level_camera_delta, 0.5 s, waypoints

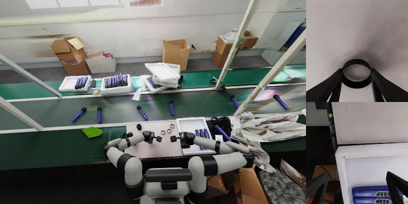R 216 1037 421, 2 100 2, -3 -2 100, 81. L -62 1176 501, 0 100 0, -28 0 -96, 40. Camera 1193, -2 77 64, 100 3 0

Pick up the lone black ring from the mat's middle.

R488505512479511534499 L524454496511504473489
